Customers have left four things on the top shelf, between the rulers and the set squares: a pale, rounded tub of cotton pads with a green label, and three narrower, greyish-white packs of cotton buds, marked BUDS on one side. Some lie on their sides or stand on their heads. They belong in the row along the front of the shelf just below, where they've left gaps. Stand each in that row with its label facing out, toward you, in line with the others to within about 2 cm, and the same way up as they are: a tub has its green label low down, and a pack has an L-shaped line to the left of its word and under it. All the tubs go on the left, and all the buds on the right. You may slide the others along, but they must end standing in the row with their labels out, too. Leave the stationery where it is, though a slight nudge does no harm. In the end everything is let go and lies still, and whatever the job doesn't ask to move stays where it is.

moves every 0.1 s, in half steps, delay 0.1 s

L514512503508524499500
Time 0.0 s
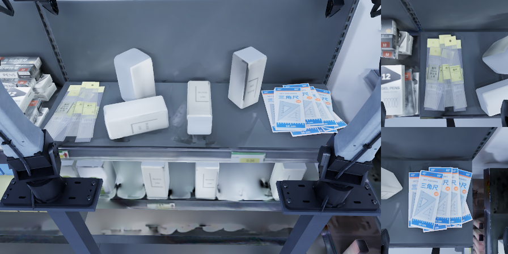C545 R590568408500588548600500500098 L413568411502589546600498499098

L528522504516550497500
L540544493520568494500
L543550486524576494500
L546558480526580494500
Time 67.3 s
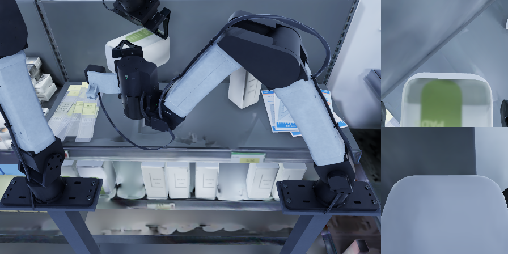C545 R460599412473498596506400499088 L477587429528587540575506434098

R496482498 L496528496493502507500
R494476497 L494522495493500507500
R494474497 L493520493495500506500
R494474497 L493520493495500506500
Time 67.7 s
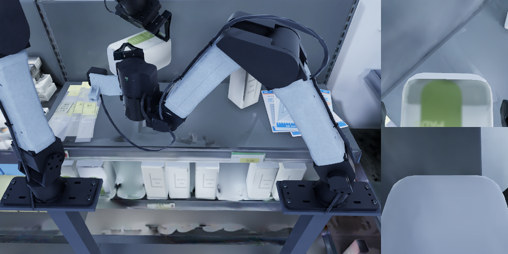C545 R461600413474499596505400500088 L477588429529587539574505433098

R494476497 L493520493495500506500
R494476497 L491520493495500506500
R494476497 L491520493495500506500
R494476497 L491520493495500506500
R494476497 L491520493495500506500
R494478497 L491520493495500508500
R494478497 L491520493495498508500
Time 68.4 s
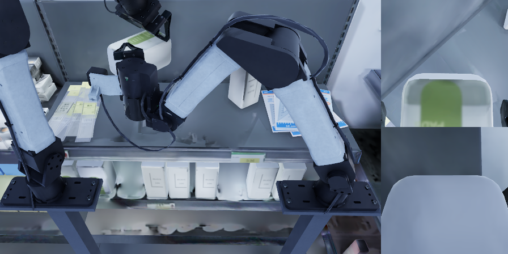C545 R461600413474499596505400500088 L477588429530587539574505433098

R494478497 L485502483493498509500
R494478497 L478486474493498509500
R496478496 L475476468493498509500
R496484496501498506490 L473472466493500509500
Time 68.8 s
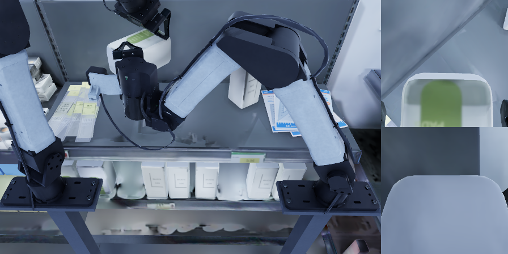C545 R460598413474497596504400498088 L477586429530587539574505433098

R498494496499498506490 L473470464493500509500
L475466462495500506500
R506508505 L475466464497496508500
R509518509 L475466464499494510500
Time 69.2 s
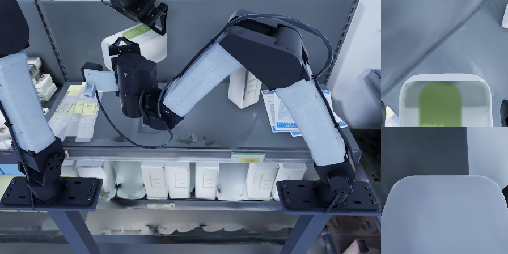C545 R458591411469493595507400495088 L474585425526590534574504433098

R517544513492508499490 L486452477513488509500
R515568513489508491490 L496442482521484508500
R513572509489508489490 L504432482529482508500
R511572509489508489490 L504426480531482505500
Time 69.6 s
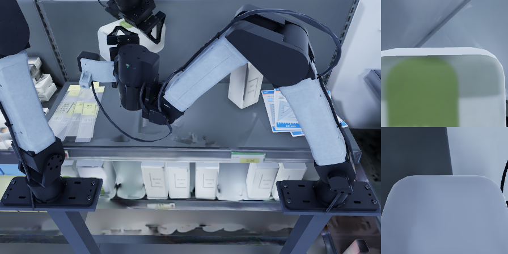C545 R458588411470491595512401495088 L472586423515592536575513435098

R509566507491506487490 L506418477532482503500
R503558506493502487490 L506412475532482499500
R501544506495500486490 L512416475530486495500
R496526504497498490490 L518424478527490492500
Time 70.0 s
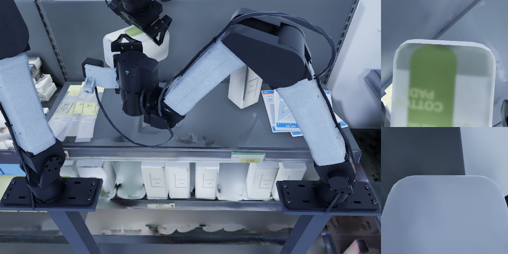C545 R460595411473495596509400498088 L474584420505590544575525439098

R496512502 L513440489523492490500
R498496498 L502454504519492490500
R498490496 L497454506517490489500
R500488496 L495454508517492489500
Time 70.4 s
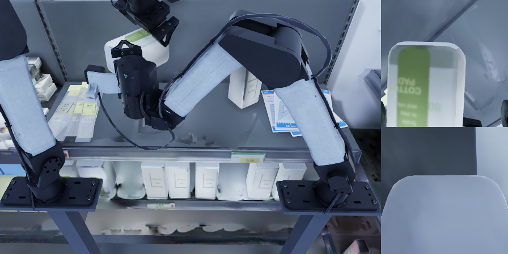C545 R460598412472498596505400499088 L477583417505589545574527439098

R500488496 L495452508517492489500
R502488498 L495454508517492489500
R502488498 L495452508517492489500
R502490500 L495454508517492489500
R502490500 L497454506515492489500
